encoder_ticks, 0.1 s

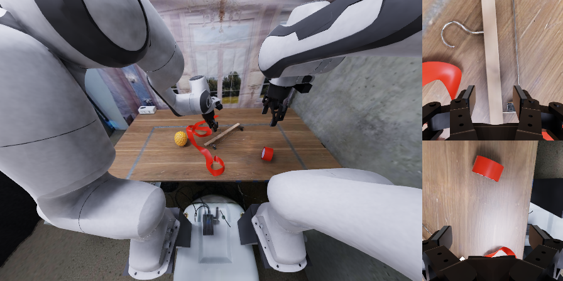R joints 1 -40 0 -153 -1 112 45, 330 -247 316, -1 -2 -100, -100 -3 1, 85. L joints -10 15 -15 -132 -14 154 -1, 504 -9 121, 7 -22 -97, -83 -55 7, 42. Camera -86 14 636, 68 -1 -73, -4 -100 -2
2057,1590,2052,310,2037,3321,2557,85,1936,2219,1874,551,1885,3804,2034,42

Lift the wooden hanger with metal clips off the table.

2057,1590,2052,310,2037,3321,2557,85,1918,2274,1878,592,1887,3824,1991,42
